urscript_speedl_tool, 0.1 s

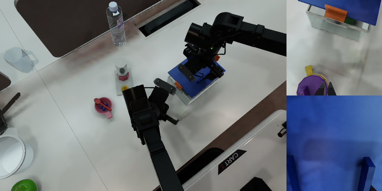R 217 664 371, -1 100 1, -62 -2 78, 81. L 64 644 221, 39 78 50, 83 -6 -55, 5. Camera 772, 0 93 37, 100 0 0

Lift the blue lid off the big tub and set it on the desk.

speedl(in_tool([-0.133, -0.027, -0.156, -0.05, -0.02, 0.01]), a=5) # right
rq_move(63) # right
speedl(in_tool([0.000, 0.000, 0.000, 0.00, 0.00, 0.00]), a=5) # left
rq_move(243) # left
